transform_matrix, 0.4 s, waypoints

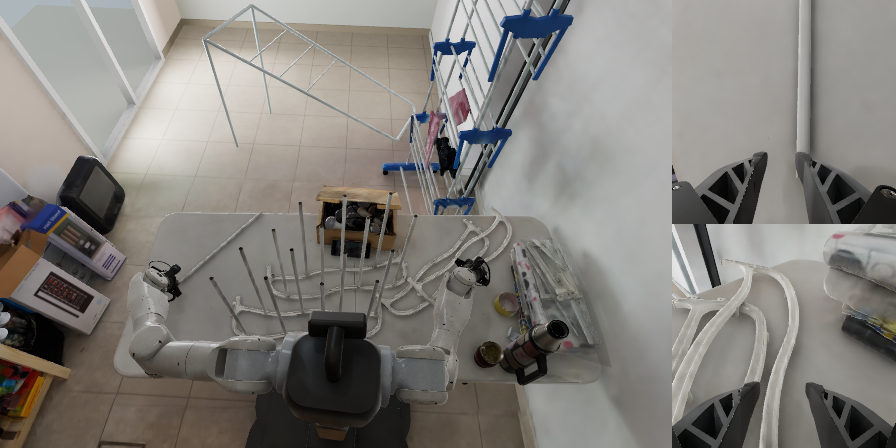R 518 -553 75, 62 -56 -55, -67 -74 0, 36. L 395 663 55, 49 11 -86, -53 -75 -39, 21. Camera -193 -2 1379, 56 2 -83, 6 -100 1
right matrix: 0.409 -0.669 0.620 0.518 -0.366 -0.743 -0.560 -0.553 0.836 0.002 -0.549 0.075; gripper: 0.036
left matrix: 0.689 -0.531 0.494 0.395 -0.653 -0.750 0.105 0.663 0.315 -0.395 -0.863 0.055; gripper: 0.021

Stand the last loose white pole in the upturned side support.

right matrix: 0.408 -0.670 0.619 0.518 -0.367 -0.742 -0.561 -0.553 0.836 0.002 -0.549 0.075
left matrix: 0.679 -0.546 0.491 0.414 -0.662 -0.744 0.088 0.650 0.317 -0.385 -0.867 0.026; gripper: 0.022
